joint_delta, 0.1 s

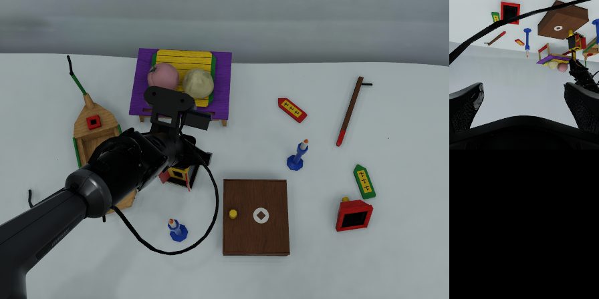R joints 5 1 -28 9 62 -10, 105 -255 302, 80 29 -53, -35 94 -1, 100. L joints -27 115 -71 16 25 -28, 422 115 133, 46 -11 -88, 21 98 -1, 27. Camera 163 18 791, 36 2 -93, 6 -100 0

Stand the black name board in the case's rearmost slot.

L498505505522488472473
